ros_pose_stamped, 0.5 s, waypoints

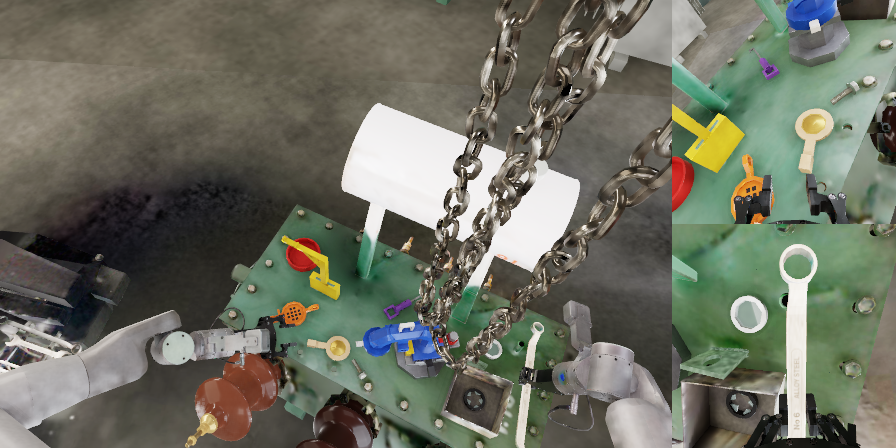R 531 -264 83, 10 19 -98, 11 -98 -18, 16. L 408 240 70, 59 -62 -52, -80 -50 -32, 33. Camera 149 0 1107, 47 22 -86, 43 -90 0
right_pose: {position: {x: 0.5310, y: -0.2638, z: 0.0832}, orientation: {x: -0.993, y: -0.052, z: -0.057, w: 0.094}}
right_gripper: {position: 0.0163}
left_pose: {position: {x: 0.4076, y: 0.2398, z: 0.0702}, orientation: {x: 0.720, y: -0.490, z: 0.480, w: 0.103}}
left_gripper: {position: 0.0330}

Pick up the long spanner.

right_pose: {position: {x: 0.4909, y: -0.1924, z: 0.1512}, orientation: {x: -0.958, y: -0.147, z: -0.034, w: 0.243}}
right_gripper: {position: 0.0000}
left_pose: {position: {x: 0.3965, y: 0.1366, z: 0.1001}, orientation: {x: 0.616, y: -0.615, z: 0.492, w: 0.003}}
left_gripper: {position: 0.0337}
